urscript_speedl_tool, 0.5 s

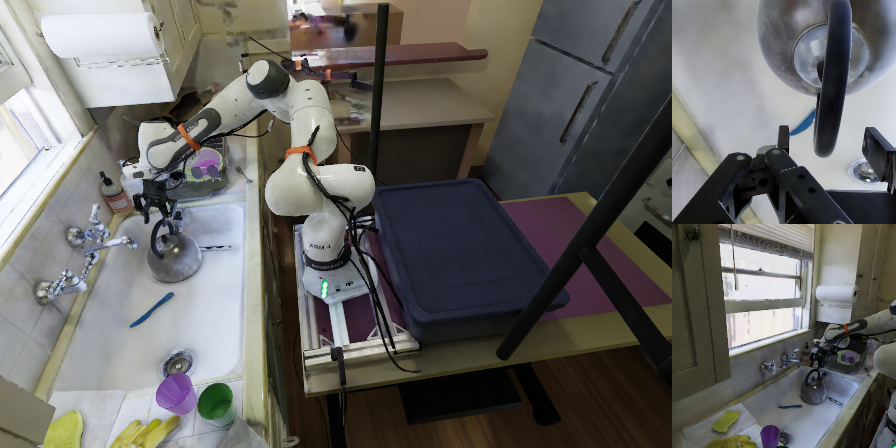R -631 792 842, -19 92 -36, 98 17 -7, 58. Camera 865, 0 69 73, 100 0 0

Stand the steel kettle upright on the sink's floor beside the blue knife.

speedl(in_tool([0.004, 0.004, 0.028, 0.00, 0.00, 0.00]), a=5)
rq_move(82)
